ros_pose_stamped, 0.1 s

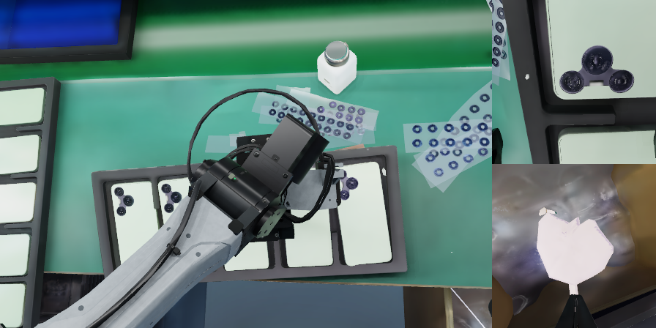R 44 -462 -3, 5 -25 -97, -31 -92 22, 0. L 289 -2 104, 33 3 -94, -94 -7 -34, 98. Camera 130 -74 770, 27 15 -95, 3 -99 -15
right_pose: {position: {x: 0.0443, y: -0.4615, z: -0.0033}, orientation: {x: 0.980, y: -0.155, z: 0.047, w: 0.120}}
right_gripper: {position: 0.0000}
left_pose: {position: {x: 0.2886, y: -0.0017, z: 0.1042}, orientation: {x: -0.724, y: 0.669, z: -0.114, w: 0.127}}
left_gripper: {position: 0.0982}

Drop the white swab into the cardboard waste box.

right_pose: {position: {x: 0.0412, y: -0.4815, z: 0.0161}, orientation: {x: 0.972, y: -0.166, z: 0.057, w: 0.157}}
left_pose: {position: {x: 0.2886, y: -0.0017, z: 0.1042}, orientation: {x: -0.724, y: 0.668, z: -0.113, w: 0.126}}
